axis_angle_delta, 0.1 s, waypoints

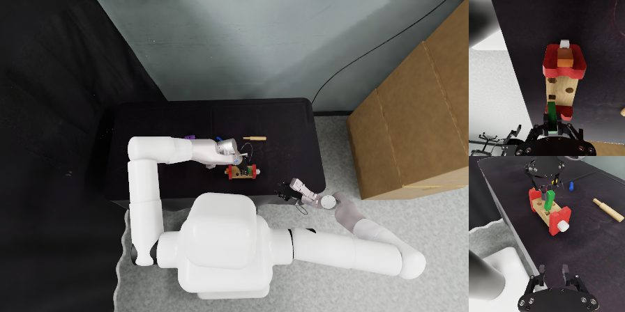R 246 -265 81, 44 70 -57, 85 -53 1, 33. L 336 -106 113, -12 -38 -92, 99 -1 -12, 14. Camera 19 -23 1189, 35 -2 -94, -4 -100 1

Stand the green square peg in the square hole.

right position: 0.0 0.0 0.0; rotation: -0.88 0.20 0.43 0.7; gripper: 3.4
left position: -0.1 0.0 -1.1; rotation: -0.33 -0.38 0.86 0.8; gripper: 0.0
